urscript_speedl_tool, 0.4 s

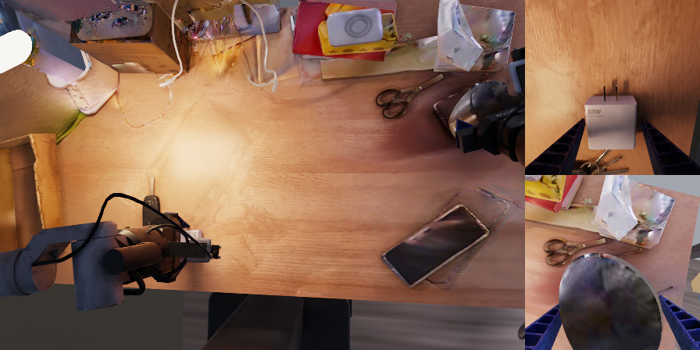R 262 720 147, -13 86 49, 96 0 26, 103. L -305 830 -88, 17 99 0, -2 0 -100, 67. Camera 849, -17 98 7, 99 17 0

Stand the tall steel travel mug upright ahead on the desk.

speedl(in_tool([0.001, 0.000, 0.009, 0.01, -0.02, 0.00]), a=5) # right
rq_move(101) # right
speedl(in_tool([-0.009, -0.006, -0.089, 0.02, 0.04, -0.10]), a=5) # left
rq_move(87) # left
